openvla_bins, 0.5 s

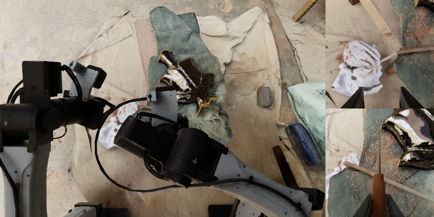R -1 21 597, -7 -38 92, 99 -12 3, 13. L -147 -7 613, 43 -11 90, 88 28 -39, 37. Camera 903, -1 -39 -92

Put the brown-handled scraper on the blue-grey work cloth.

120 137 149 124 137 132 0 128 128 128 128 128 128 94
